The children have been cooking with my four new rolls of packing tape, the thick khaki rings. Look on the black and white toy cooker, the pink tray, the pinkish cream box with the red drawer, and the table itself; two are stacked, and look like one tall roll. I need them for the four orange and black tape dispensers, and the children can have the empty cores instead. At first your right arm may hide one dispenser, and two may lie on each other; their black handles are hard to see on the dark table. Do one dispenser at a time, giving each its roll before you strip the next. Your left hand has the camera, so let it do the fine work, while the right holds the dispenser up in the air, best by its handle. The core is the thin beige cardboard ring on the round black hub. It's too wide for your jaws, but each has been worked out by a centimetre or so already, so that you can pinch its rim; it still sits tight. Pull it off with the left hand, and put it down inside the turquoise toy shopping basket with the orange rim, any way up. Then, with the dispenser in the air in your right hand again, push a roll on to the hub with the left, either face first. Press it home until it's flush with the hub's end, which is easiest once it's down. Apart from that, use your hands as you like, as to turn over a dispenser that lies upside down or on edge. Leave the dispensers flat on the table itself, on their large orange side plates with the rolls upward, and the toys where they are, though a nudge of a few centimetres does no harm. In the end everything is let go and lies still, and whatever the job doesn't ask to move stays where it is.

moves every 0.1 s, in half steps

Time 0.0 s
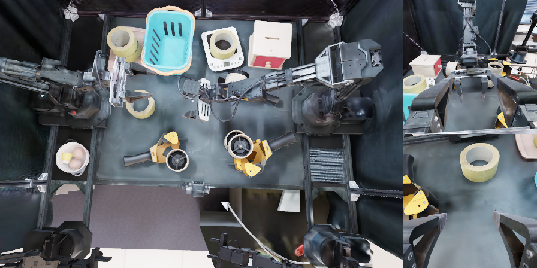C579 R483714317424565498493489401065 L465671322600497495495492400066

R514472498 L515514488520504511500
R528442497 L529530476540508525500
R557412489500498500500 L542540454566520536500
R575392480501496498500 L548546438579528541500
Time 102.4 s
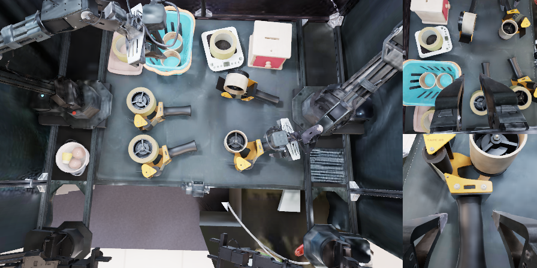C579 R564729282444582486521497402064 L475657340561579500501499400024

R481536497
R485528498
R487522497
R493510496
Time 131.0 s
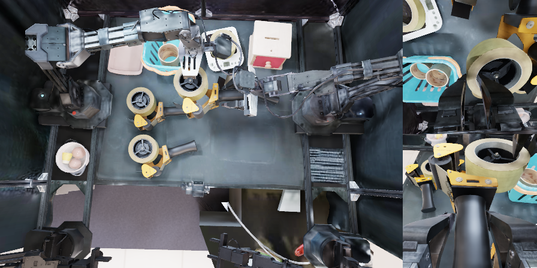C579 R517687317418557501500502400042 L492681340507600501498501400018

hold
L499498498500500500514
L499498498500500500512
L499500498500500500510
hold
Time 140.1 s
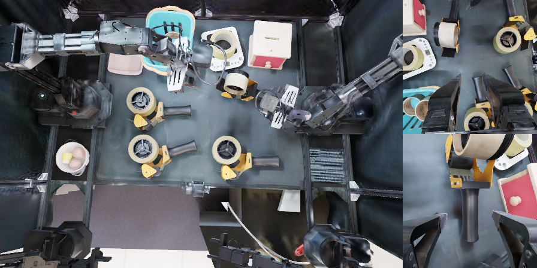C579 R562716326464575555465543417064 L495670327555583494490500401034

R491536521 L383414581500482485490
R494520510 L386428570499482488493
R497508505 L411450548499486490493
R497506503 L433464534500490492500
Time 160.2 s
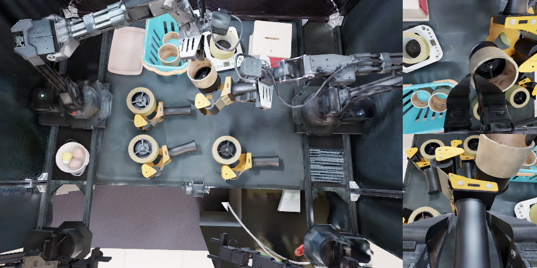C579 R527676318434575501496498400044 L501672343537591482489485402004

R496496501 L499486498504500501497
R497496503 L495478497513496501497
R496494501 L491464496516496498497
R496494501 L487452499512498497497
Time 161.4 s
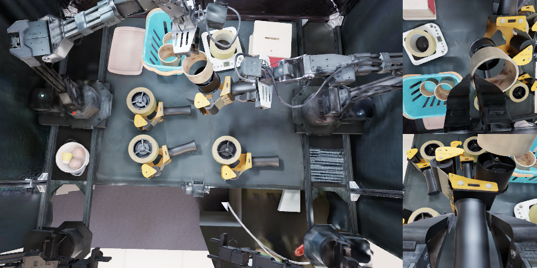C579 R527675318433575501496499400044 L497662343537592490491493401004

L501490504
L501492502
L501494502
hold
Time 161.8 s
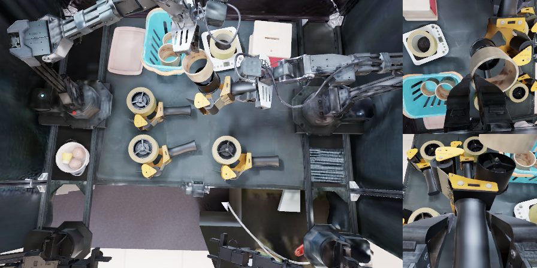C579 R527675318433575501496499400044 L497661344538592490492493401004

hold
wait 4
L492514531499488504497
L481524563497474511497
L463546611495454520497
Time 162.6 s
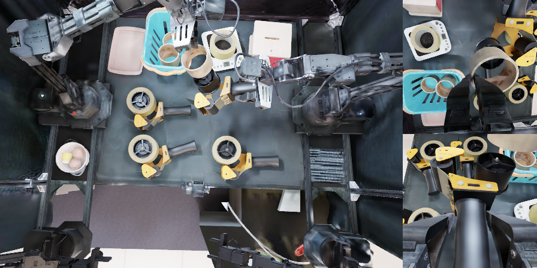C579 R527675318433575501496499400044 L496661350537593493501491400004

L449564642493440527497
L435576654492434531497
L424580651490432534497
L411578641490432534497
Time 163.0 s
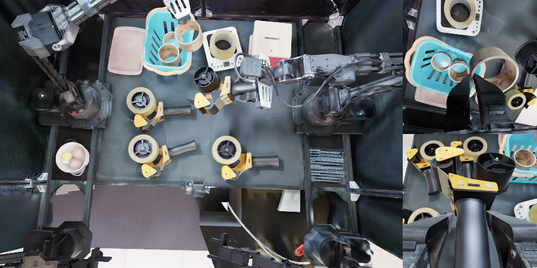C579 R527675318433575501496499400044 L485670375524597501542490410004

L403578635488432534497
L393576626488432532497
L384576618488432532497
L415596578492454523497
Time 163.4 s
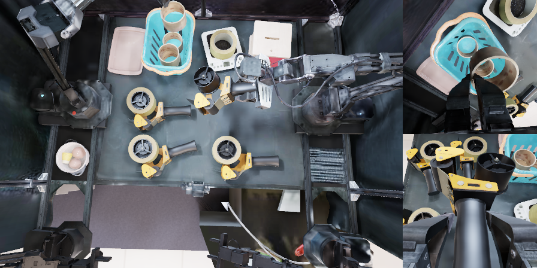C579 R527676318433575501496499400044 L467680397508600502576495435004

L447616543494476516497
L482624511496494509497
L496622499496498507497
L495616497497500505497
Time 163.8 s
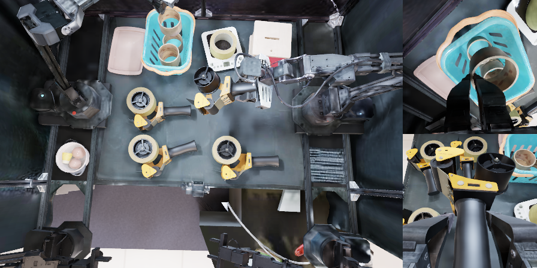C579 R527676318433575501496499400044 L463697401505600501581496441004

L495614495497500505497
L495600495497502505497
L494588493497502505497
L494560493497502505497
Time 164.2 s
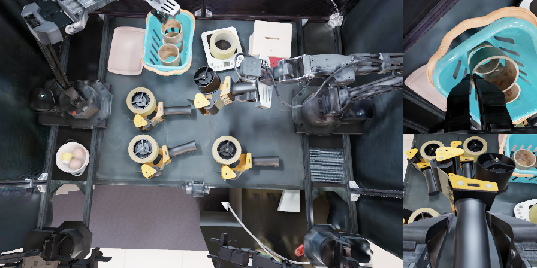C579 R527676318433575501496499400044 L463711401505600501581496441004

L494538493497502505497
L494524493497502505497
L492520494496502507497
L494520491496502507517
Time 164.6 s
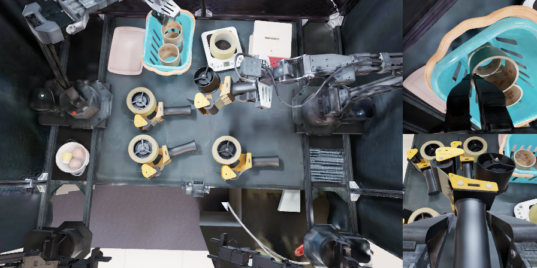C579 R527675318433575501496499400044 L463712401505600501581497441004

L494520493497502505517
L495512495499502504513
L497508495
L498506494
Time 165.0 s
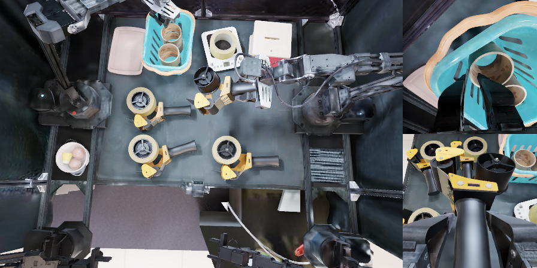C579 R527675318433575501496499400044 L462714401503600500581498441019

L501506496
L501502496
hold
hold
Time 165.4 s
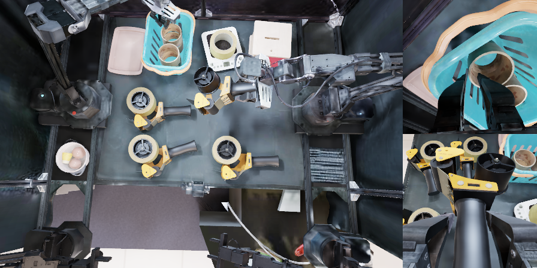C579 R527675318433575501496499400044 L462715400502600500581498441019

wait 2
L502464501
L502430501
L555416512507504494500
L608414525517510487500
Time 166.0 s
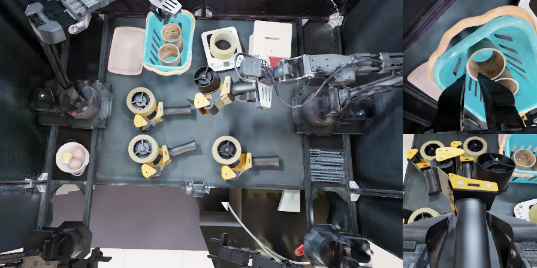C579 R527675318433575501496499400044 L466706401502600500580499440019

L652446518521514486509
L669474507521516486509
L675490491521516486511
L673494483521514484507
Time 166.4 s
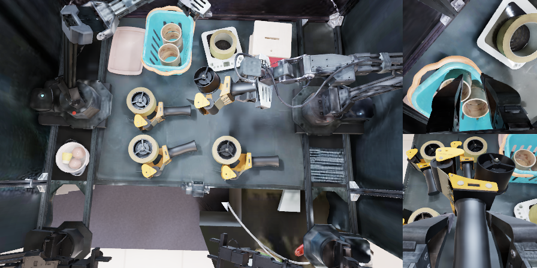C579 R527675318433574501496499400044 L495703401509599511574501432031

L654504472518512483507
L632516469516510483500
L582528480511506487500
L542534495506502490500
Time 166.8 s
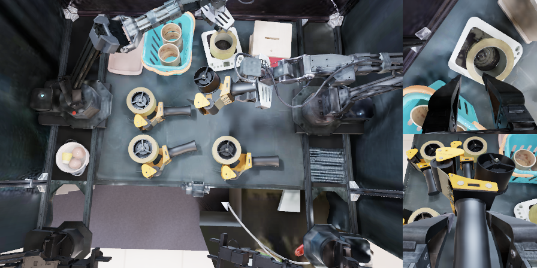C579 R527675318433574501496499400044 L515709395517597517569501427036

L515516509504498493500
L500506515
L497496511
L497490511
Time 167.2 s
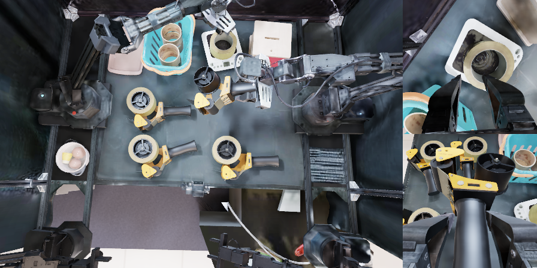C579 R527675318433574501496499400044 L516712395518597518569501428036

L499488511
L499486511
L497488511
L498488509
L497488505
